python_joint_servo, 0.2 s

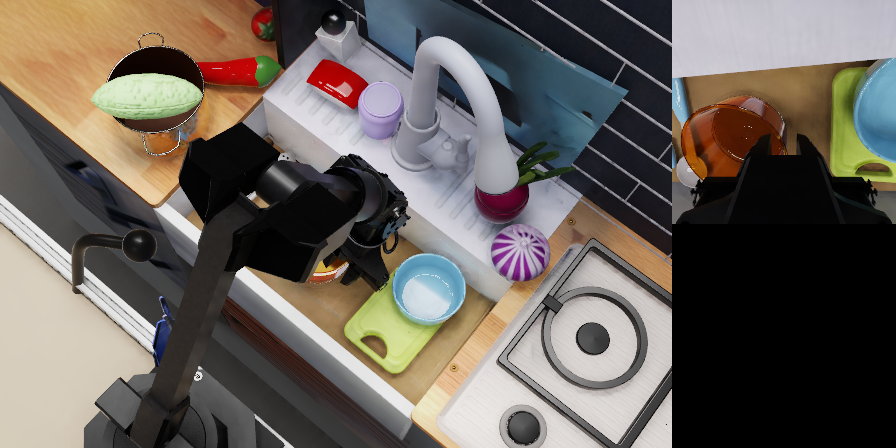R joints -1 27 33 10 39 -4, 254 12 -50, -20 12 -97, -12 -99 -10, 21. Camera 23 -169 861, 27 22 -94, 64 -77 0
arm.servo_j([-0.019, 0.468, 0.568, 0.170, 0.686, -0.072])
arm.gripper.move(0.021)

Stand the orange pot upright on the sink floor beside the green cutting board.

arm.servo_j([-0.022, 0.452, 0.564, 0.167, 0.712, -0.070])
